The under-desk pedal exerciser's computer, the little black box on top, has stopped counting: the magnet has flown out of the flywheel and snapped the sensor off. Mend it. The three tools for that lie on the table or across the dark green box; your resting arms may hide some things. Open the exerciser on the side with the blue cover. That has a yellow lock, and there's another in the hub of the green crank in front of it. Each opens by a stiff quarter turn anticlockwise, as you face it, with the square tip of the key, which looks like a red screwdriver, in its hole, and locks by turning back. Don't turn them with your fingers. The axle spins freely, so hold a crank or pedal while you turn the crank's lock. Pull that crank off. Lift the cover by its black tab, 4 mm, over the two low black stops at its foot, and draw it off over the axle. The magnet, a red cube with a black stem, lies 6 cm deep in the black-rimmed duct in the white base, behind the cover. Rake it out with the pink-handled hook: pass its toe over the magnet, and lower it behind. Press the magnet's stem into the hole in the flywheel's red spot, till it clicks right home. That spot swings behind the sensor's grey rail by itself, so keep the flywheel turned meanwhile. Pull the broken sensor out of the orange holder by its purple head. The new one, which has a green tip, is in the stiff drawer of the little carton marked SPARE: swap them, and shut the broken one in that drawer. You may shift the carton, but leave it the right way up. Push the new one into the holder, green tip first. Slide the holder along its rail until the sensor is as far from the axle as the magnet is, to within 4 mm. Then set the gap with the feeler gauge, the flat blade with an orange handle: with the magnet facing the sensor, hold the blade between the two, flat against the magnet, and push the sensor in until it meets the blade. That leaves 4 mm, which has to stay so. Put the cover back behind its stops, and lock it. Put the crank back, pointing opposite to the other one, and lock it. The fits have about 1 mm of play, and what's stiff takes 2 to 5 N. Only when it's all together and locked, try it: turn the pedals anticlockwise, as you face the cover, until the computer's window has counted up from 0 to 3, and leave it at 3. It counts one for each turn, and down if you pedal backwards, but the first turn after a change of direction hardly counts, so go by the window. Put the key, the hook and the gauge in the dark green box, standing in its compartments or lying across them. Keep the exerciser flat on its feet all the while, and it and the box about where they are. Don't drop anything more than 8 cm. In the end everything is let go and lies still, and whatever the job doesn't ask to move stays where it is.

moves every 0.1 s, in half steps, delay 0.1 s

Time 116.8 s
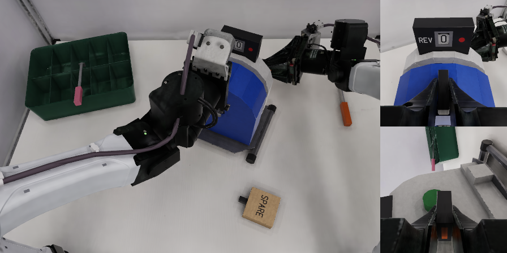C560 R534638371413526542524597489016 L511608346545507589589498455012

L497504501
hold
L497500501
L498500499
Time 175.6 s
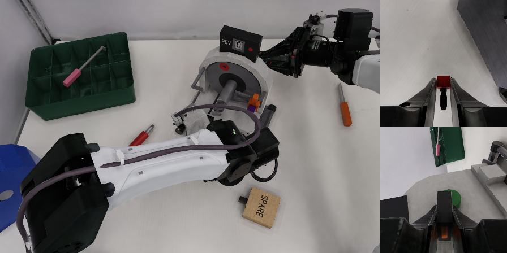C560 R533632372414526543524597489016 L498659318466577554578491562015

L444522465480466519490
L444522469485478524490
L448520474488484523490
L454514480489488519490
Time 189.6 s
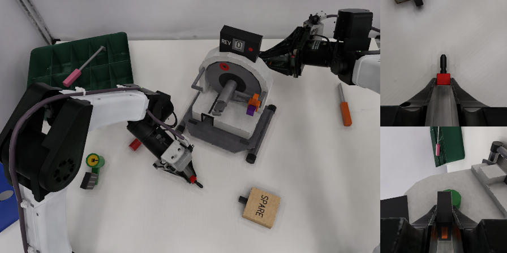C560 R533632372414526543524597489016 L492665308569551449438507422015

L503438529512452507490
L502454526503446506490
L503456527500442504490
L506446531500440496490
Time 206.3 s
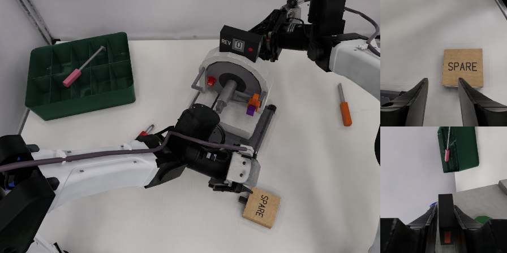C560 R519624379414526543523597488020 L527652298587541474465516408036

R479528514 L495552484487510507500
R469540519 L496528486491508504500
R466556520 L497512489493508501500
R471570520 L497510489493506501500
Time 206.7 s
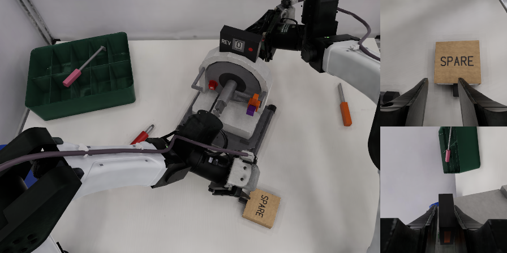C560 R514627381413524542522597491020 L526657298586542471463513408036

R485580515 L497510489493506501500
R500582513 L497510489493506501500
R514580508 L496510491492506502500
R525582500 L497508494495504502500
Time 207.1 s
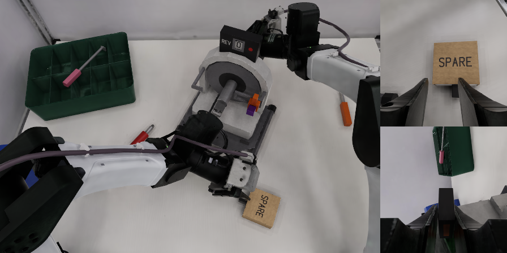C560 R511636382412524541522597490020 L526658297585542469461511409036

R536580492 L497504496
R542574486
R543566485
R537550486
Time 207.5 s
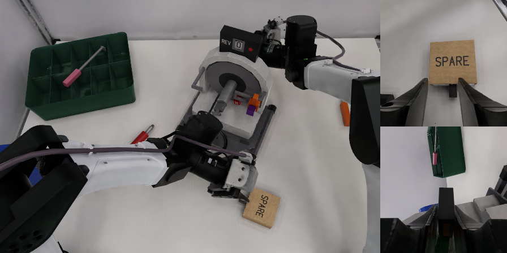C560 R513644381413525543522597490020 L526659296585541467460510409036

R537542486
R537536486
R538536484 L504496502
R541534484 L504496502
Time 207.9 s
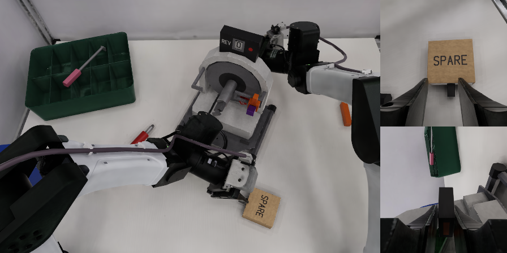C560 R515646380413525543522597489020 L526659296585542467460509409036

R539532483 L503496504
R539530483 L503496504
R535526482 L504498502
R529522484
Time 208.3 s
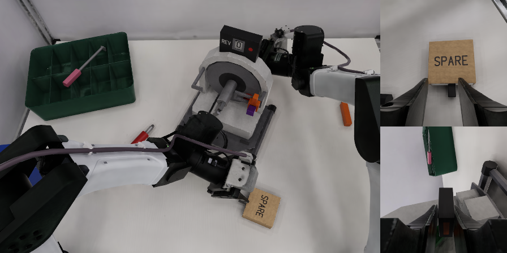C560 R518648379413525543522597489020 L526659296585542467460510409036

R526520487
R521518486499500497540
R521516486499500497540
R518516487497500496529
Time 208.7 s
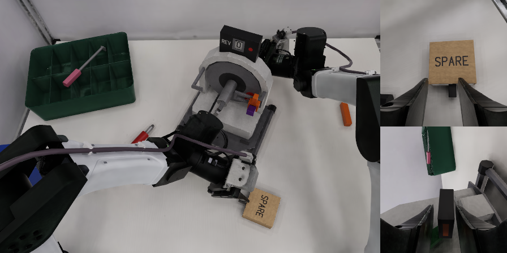C560 R519650378413525543522597490058 L526659296585541467460510409036

R512508491
R503498495
R498494495
R497494494
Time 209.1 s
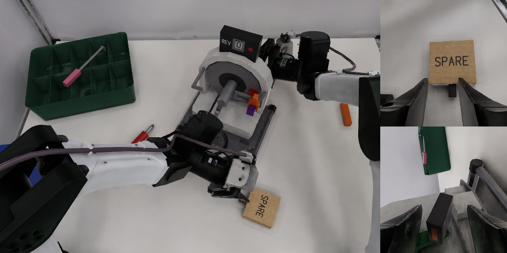C560 R521651378414526543524597490059 L526659296585541467460510409036

R497494496
R497492496
R496490498
R498492499
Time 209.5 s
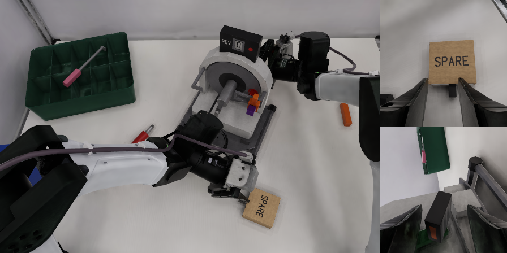C560 R521651377414526543524596488059 L526659296585541467460510409036

R499496502
hold
hold
hold
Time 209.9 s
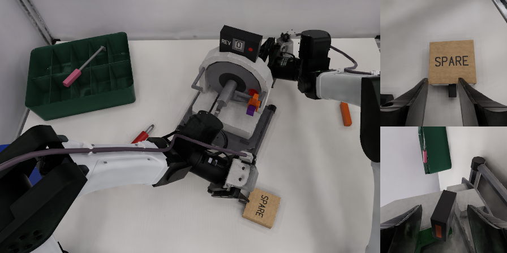C560 R521650377413526543524597489059 L526659296585542467460510409036

R526496487 L499500502
R553490474 L498500504
R552488472
R569478474
R573476471
R563484464
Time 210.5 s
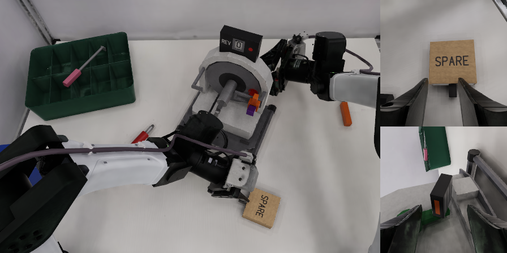C560 R531648373414526544523597488059 L526659296585542467460510409036

R569488461504496497525
R574490461506494494525
R560494465504494493519
R558502470509492487500
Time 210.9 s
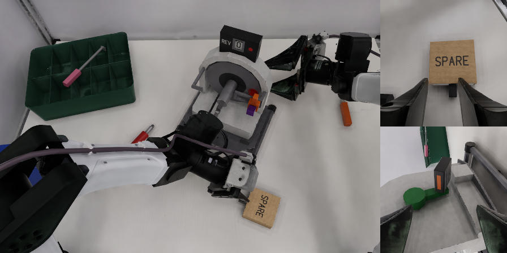C560 R542645369415527545525596490084 L526659296585542467460510409036

R554512472512490482500
R551520473516486475500
R553518479521482470500
R555506482528480470500
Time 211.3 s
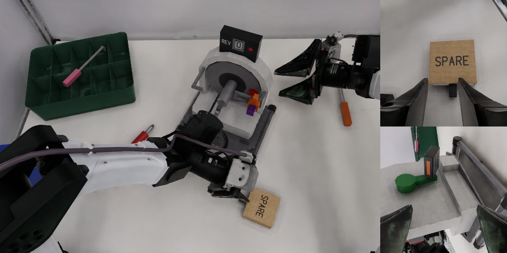C560 R550647365416533543535594496084 L526659296585542467460510409036

R553500481531478469500
R552504472528476470500
R550502466525474471500
R548496462527472471500
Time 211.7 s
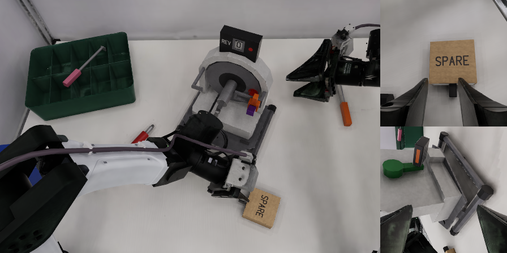C560 R557647362417539539547587513084 L526659296585542468460510409036

R548494458526470473500
R544490449525468475500
R541484442524468477500
R524476431527464476500
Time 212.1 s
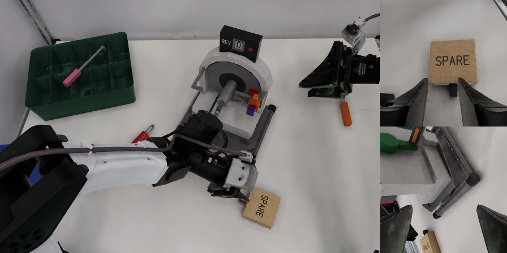C560 R564644357416543534554578532084 L526659297585542468460510409036

R508468418528462474500
R486460413531462473500
R471454411531464473500
R466470420521472478500
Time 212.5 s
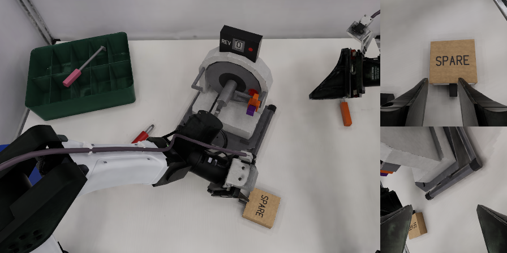C560 R565638348417548529555564553084 L526659297585542468460510409036

R454484422514474478500
R446496427512478479500
R440498426510480478500
R458500447507486483500
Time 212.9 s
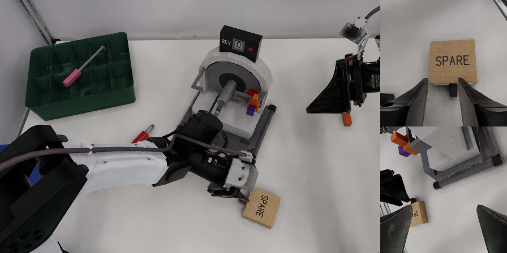C560 R556633335418553523553554565084 L526659297585542468460510409036

R463500455513488484500
R465508451513490484500
R460520439511490483500
R455514432517488482500
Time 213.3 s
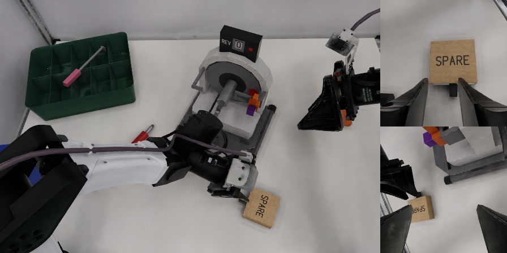C560 R550631326420557522551544573084 L526659297585542468460510409036

R458514436520490484500
R467520443519494486500
R470528442518494487500
R472532443520496488500
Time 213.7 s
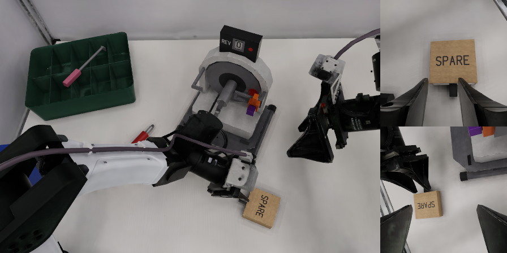C560 R543631313422559523548530582084 L526659297585542468460510409036

R478532454517496489500
R479536452521496491500
R479538454523498492500
R484542462517500493500
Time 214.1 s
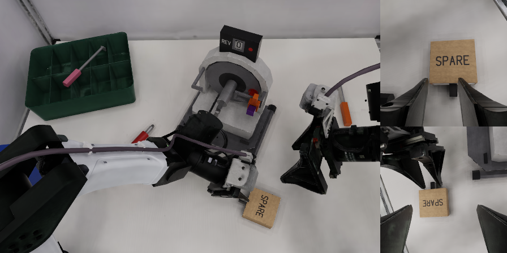C560 R539634302423558526544518588084 L526659297585542468460510409036

R484546462519500494500
R486552467524500497500
R489552478518500496500
R492558486514502499500
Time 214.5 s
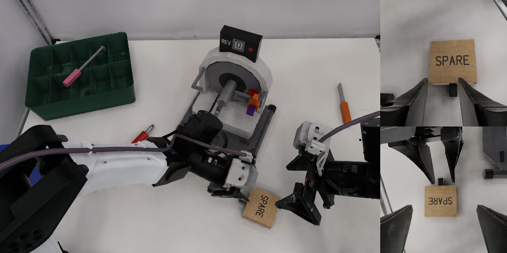C560 R536642292422556529540507592084 L526659297585542468460510409036

R494552506512504500500
R494562506508506498500
R496556503505504498500
R494540511507504499500
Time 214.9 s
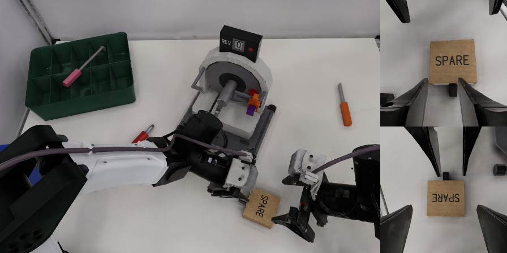C560 R535650289422554531539502592084 L526659297585542468460510409036

R496532516504506500500
R499532515501506498500
R500528513
R500528512498506499500
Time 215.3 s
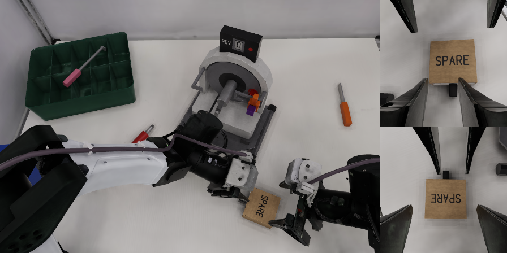C560 R535653290422552534539499592084 L526659297585542468460510409036

R500530509496506498500
R501532507496504498500
R500530509495504497500
R500522509495504497500
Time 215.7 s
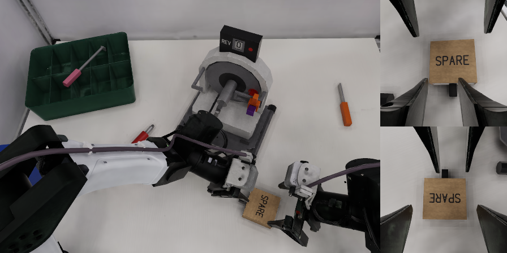C560 R535656290422552535539498592084 L526659297585542468460510409036

R500518509495504497500
R501514507496504498500
R502514505496504498500
R502514505495504497500
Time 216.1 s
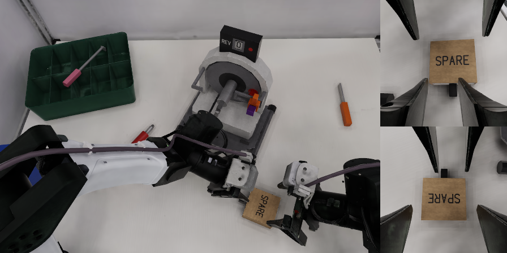C560 R535657290422552534539499592084 L526659297585542468460510409036

R502514505495504497500
R500512504495504497500
R501508503
R500504500
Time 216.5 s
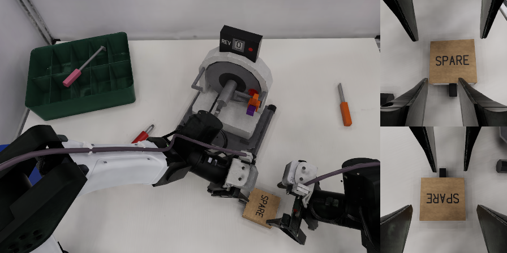C560 R535658291423554534540500592084 L526659297585542468460510409036

hold
hold
hold
hold
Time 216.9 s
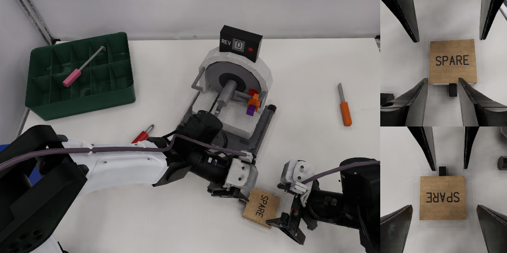C560 R535658291423554534541500591084 L526659297585542468460510409036

R498508499 L496520498497500505500
R496518498 L493542496494500511500
R495524497 L491556495491500513500
R496526498500498500500 L489562494490500515500
R496522503 L489552494491500513500
R497518505 L491540495494500511500
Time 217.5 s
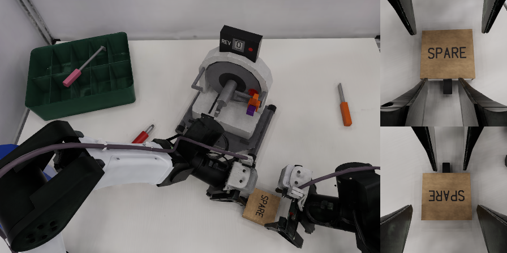C560 R535663290423555533540501592084 L524667295582546465460502408036

R497516505 L495524497497500505500
R497514505 L496516498
R497508505 L498510499
R499504506 L498508499
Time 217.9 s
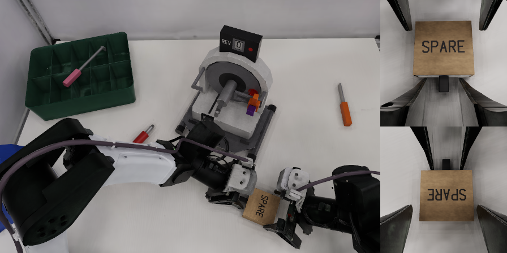C560 R535665290423554533540501592084 L524670295581547464460499408036

R499500506 L498510499
L498510499
R499502502 L498510499
L500508500499500502500
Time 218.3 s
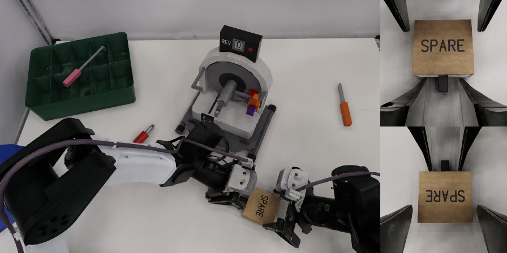C560 R534665290423554534540500592084 L524670295581547464460499408036

R500504500 L500504500
R501504498
hold
hold
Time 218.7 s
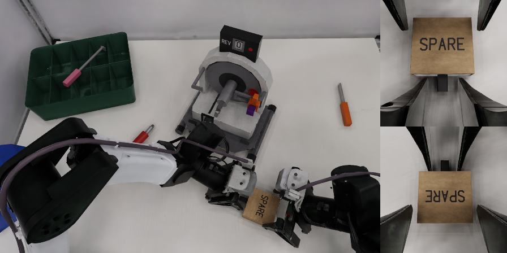C560 R534666290423554534540500592084 L524671295580547464460498408036

hold
R500500500
R500506500
R500510500
R500514500
R499514502
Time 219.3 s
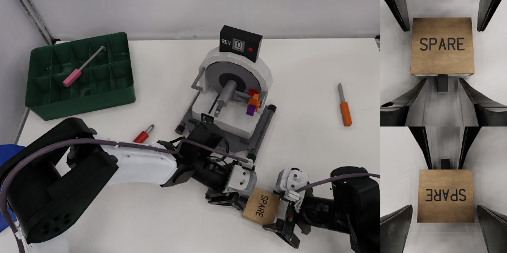C560 R534667290423554533540501592084 L524671295580547464460498408036

R498510504
R497508505
R499508506
R499508506
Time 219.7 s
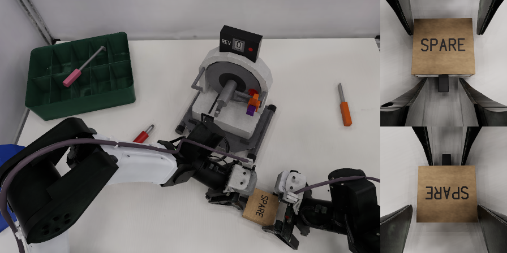C560 R534670290423555533540501592084 L524671295580547464460499408036

R500510504
R498508504
R498504504
R497498505
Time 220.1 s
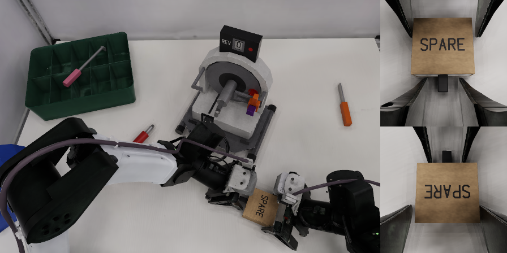C560 R535672289423555533540501592084 L524671295580547464460498408036

R497496505
R498496504
R499498502502500501475 L500500500503500499464
R499500502502500501475 L500500500503500499464
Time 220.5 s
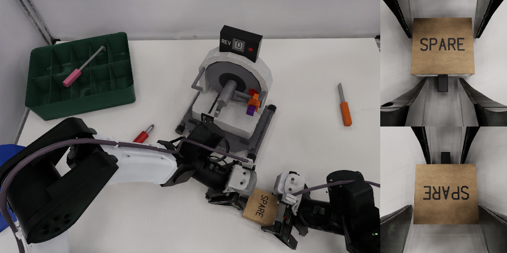C560 R534671290423554534540500592078 L524671295580547464460498408025

R500500500500500500482 L500500500502500501476
R500500500500500500489 L500500500502500501490
R500500500500500500489 L500500500500500500490
R500500500500500500489 L500500500500500500490
L487500507
L475500512
L465500515
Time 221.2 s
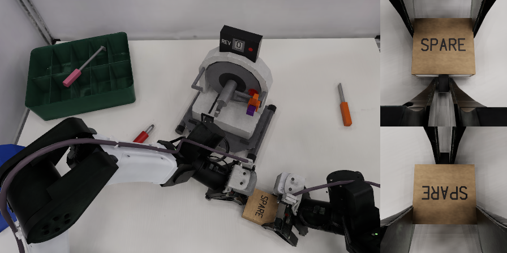C560 R534671290423554534540500592072 L523671295580547464459499409012

L455502519
L450502521
L446502520
L443502521
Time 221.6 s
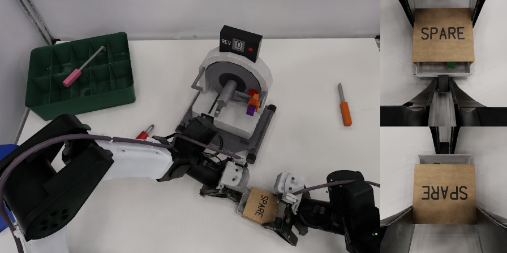C560 R534671290423554534541500591072 L519671297580547463458499409012

L444502519
L456502514
L462502511
L465502510
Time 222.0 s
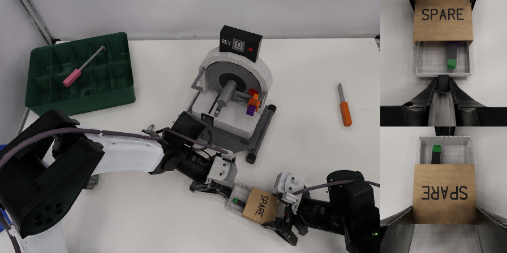C560 R534671290423554535541500591072 L514671300580547463458499409012

L465502510
L468502508
L468500508
L468502508
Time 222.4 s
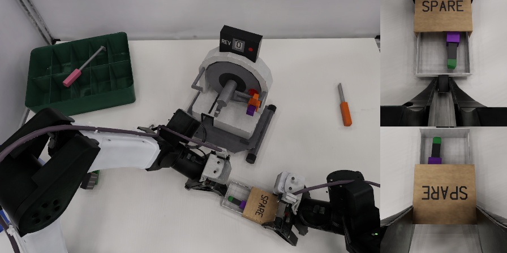C560 R534671290423554535541500591072 L512671301580547462458499409012

L466502509
L468502508
L475502504
L478502502
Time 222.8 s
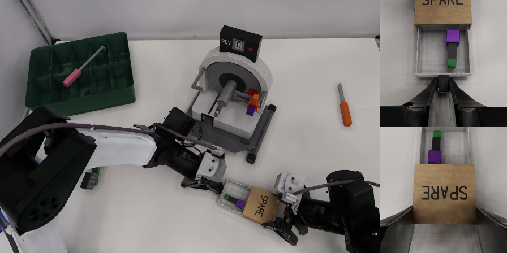C560 R534671291423554535541500591072 L510671302580546462458499409012

L478502502
L478502502
L478502502500496504520
L481502501500496504520
R500502496 L481502501500496504518
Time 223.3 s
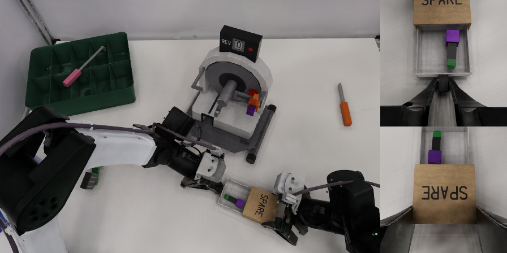C560 R534671290423554534539499592072 L508671303580547464459499409029

L493498496
L505494491
L508496490
L507498492
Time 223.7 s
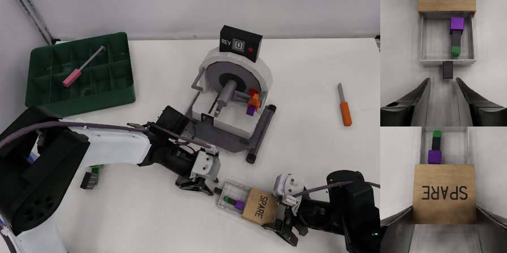C560 R534671290422553533539499592072 L506671304580548465461499408030

L506498494
L505498496
L504498497
hold
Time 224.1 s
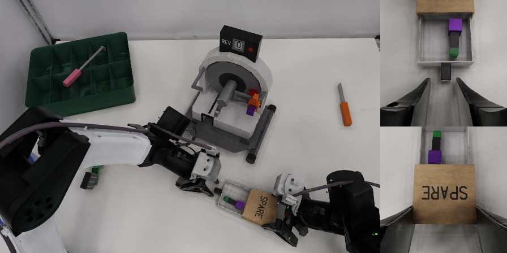C560 R534671290422554533539500592072 L506671303580548464460499408030

hold
hold
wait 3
L510468508506500494500
L517440511514500487500
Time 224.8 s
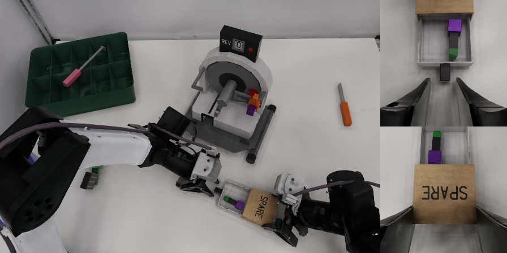C560 R534671290423554533540500592072 L507671303580548465460499408030

L518432512515500485500
L523420517516492491500
L523424520512486500500
L520438518509484505500
